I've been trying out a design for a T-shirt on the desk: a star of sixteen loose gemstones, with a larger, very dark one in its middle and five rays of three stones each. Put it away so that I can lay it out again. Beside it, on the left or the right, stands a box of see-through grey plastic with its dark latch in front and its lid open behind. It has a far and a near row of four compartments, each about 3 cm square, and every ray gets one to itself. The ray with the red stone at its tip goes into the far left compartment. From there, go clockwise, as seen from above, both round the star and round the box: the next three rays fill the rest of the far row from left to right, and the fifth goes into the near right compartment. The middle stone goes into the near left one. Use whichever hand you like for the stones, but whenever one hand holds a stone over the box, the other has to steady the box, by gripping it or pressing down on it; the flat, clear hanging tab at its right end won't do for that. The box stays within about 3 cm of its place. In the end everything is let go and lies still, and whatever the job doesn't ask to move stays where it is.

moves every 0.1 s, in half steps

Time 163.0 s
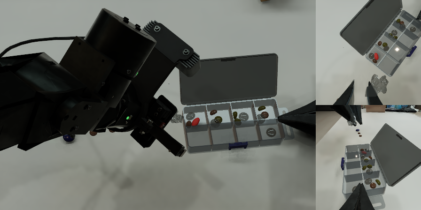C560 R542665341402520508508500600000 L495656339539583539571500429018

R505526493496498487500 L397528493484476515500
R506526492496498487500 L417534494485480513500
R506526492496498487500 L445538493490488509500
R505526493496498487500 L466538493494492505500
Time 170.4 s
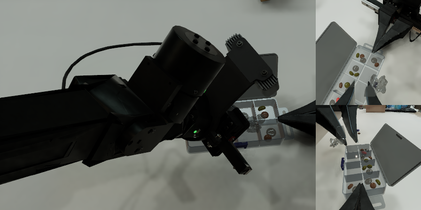C560 R542665341402519508508500600000 L520655337557573537554501416018

R506526492496498487500 L332508498480460526500
R505526493496496487500 L330512497479460524500
R505526493496496487500 L345518495479462522500
R506526492496498487500 L357524494479466519500
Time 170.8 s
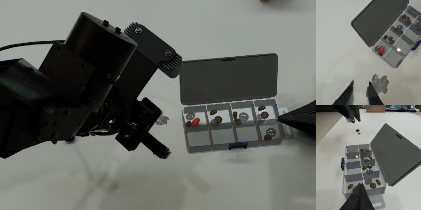C560 R542665341402519508508501600000 L490655338537583541573501432020

R506526492498498486500 L387532491482474513500
R505526493498498486500 L410538492485478511500
R505526493495498486500 L445542493488486508500
R506526492495498486500 L466544493491492505500
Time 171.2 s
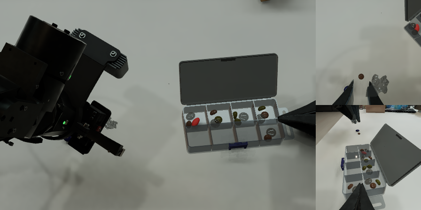C560 R542665341402519508508500600000 L476660338528588539581501441020

R506526492495496486500 L483532493494498503500
R506526492497496484500 L493520495
R505526493496498487500 L497510497
R505526493496498487500 L497512497
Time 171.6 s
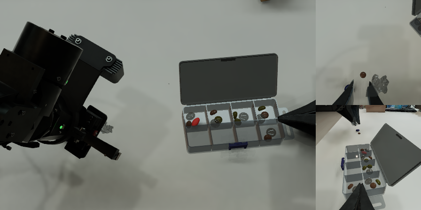C560 R542665341402519508508500600000 L475662337527588539581501442020

R505526493498498486500 L497512497
R506526492498498486500 L499510496
R506526492496496487500 L499508496
R506526492495496486500 L497506497
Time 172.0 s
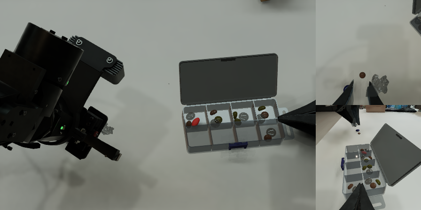C560 R542665341402519508508500600000 L475662337527588538581500442020

R505526493496498487500 L497504497
R505526493498498486500 L497504497
R506526492498498486500
R506526492495498486500
